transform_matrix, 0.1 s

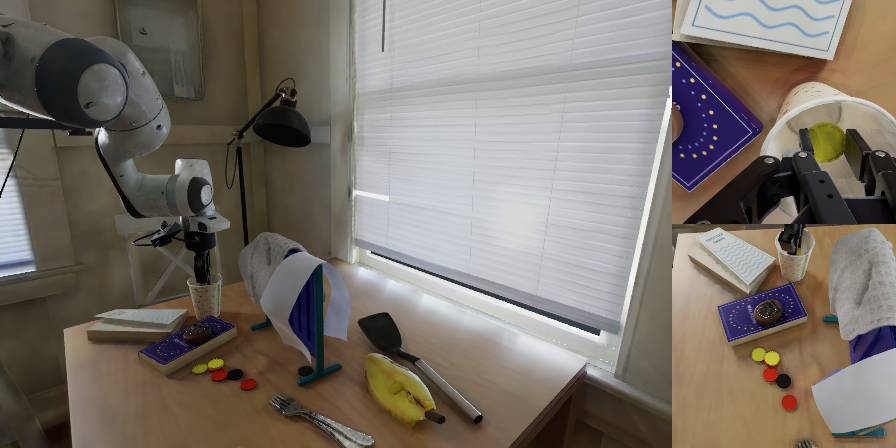R 578 382 83, 0 1 -100, 53 85 1, 30. Camera 192 -506 481, 69 69 -24, 71 -71 -1
matrix: -0.849 0.528 0.003 0.578 0.528 0.849 0.006 0.382 0.001 0.006 -1.000 0.083; gripper: 0.030

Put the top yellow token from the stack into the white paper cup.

matrix: -0.849 0.528 -0.003 0.576 0.528 0.849 0.001 0.381 0.003 -0.001 -1.000 0.083; gripper: 0.041
